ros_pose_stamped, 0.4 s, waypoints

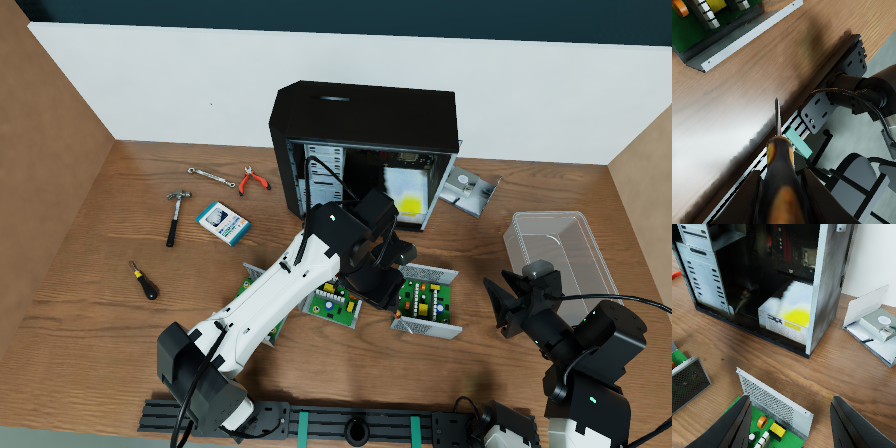R 247 -231 270, 85 40 -34, 43 -90 1, 38. L 199 -37 249, -23 -52 -82, -51 -66 56, 19. Camera 6 48 870, 50 3 -87, 6 -100 0
right_pose: {position: {x: 0.2471, y: -0.2311, z: 0.2700}, orientation: {x: -0.799, y: -0.184, z: -0.559, w: 0.124}}
right_gripper: {position: 0.0383}
left_pose: {position: {x: 0.1993, y: -0.0371, z: 0.2490}, orientation: {x: 0.910, y: -0.289, z: -0.032, w: 0.297}}
left_gripper: {position: 0.0193}

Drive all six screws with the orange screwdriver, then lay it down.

right_pose: {position: {x: 0.2663, y: -0.3518, z: 0.2834}, orientation: {x: -0.844, y: 0.040, z: -0.535, w: -0.005}}
right_gripper: {position: 0.0393}
left_pose: {position: {x: 0.2315, y: -0.1153, z: 0.2500}, orientation: {x: 0.983, y: 0.075, z: -0.052, w: 0.158}}
left_gripper: {position: 0.0000}
